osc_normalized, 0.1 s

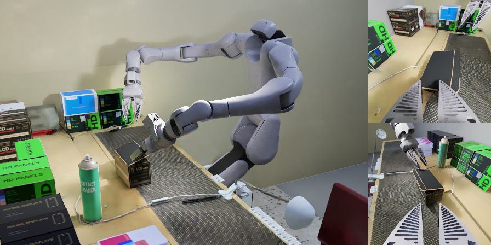R 569 -140 196, 23 73 -64, 96 -29 0, 39. L 614 154 143, 32 -70 -64, -91 -42 0, 38. Camera 950 1628 829, -32 -88 -34, -94 34 0

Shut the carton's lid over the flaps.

[-0.003, 0.005, 0.004, 0.000, 0.000, 0.000, 0.33, -0.004, -0.003, -0.032, 0.000, 0.000, 0.000, 0.33]
